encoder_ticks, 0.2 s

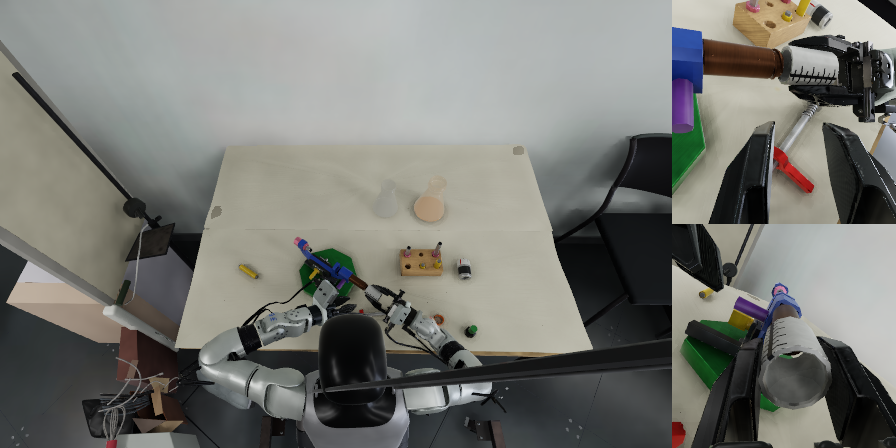R joints -17 -52 40 7 18 -46 9, 273 -67 104, 56 81 16, 68 -56 48, 30. L joints -49 74 -53 -42 -98 20 15, 240 -3 117, 38 -83 -41, -77 -53 35, 27. Camera -96 17 1053, 53 1 -85, -3 -100 -3
1851,1454,2500,2124,2250,1530,2153,30,1488,2886,1444,1572,930,2271,2221,27

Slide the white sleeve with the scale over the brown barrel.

1840,1473,2503,2149,2245,1519,2156,0,1488,2886,1444,1572,930,2271,2221,28
